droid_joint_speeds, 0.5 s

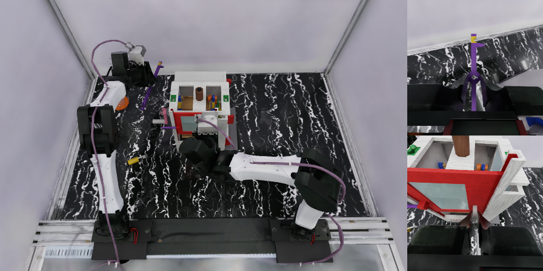R joints 65 98 63 0 62 29, 296 9 183, 97 -2 -25, -1 -100 5, 10. L joints 0 131 106 -9 27 -1, 608 246 127, 75 -44 -49, -36 -90 26, 30. Camera -183 11 959, 52 1 -86, 0 -100 -1

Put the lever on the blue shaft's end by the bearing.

[0.00, 0.00, 0.00, 0.00, 0.00, 0.00, 1.00, 0.09, -0.44, -0.70, 0.65, 0.24, -0.78, 1.00]
